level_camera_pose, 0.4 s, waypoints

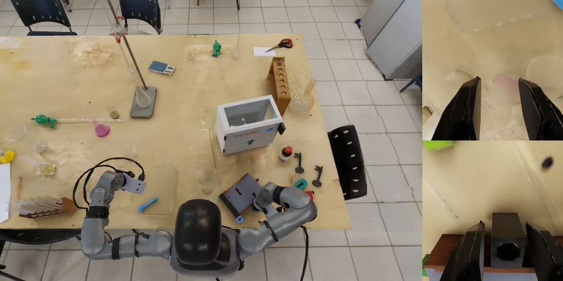R 196 1002 170, 2 100 -2, -78 0 -62, 37. L -335 872 252, 4 96 28, -33 27 -91, 33. Camera 1024, -1 90 44, 100 1 0
R549751292502600498422500438037 L416718313504596528467527409033

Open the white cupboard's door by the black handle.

R549751293502600498422500438041
